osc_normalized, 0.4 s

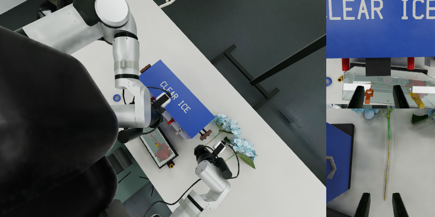R 344 -282 79, 30 22 -93, 18 -97 -18, 31. L 236 -4 252, 31 3 -95, 10 -100 0, 41. Camera 202 -124 894, 12 18 -98, 82 -58 0

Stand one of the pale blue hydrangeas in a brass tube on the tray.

[0.036, -0.035, -0.036, -0.027, 0.076, -0.092, 0.27, 0.000, 0.000, 0.000, 0.000, 0.000, 0.000, 0.10]
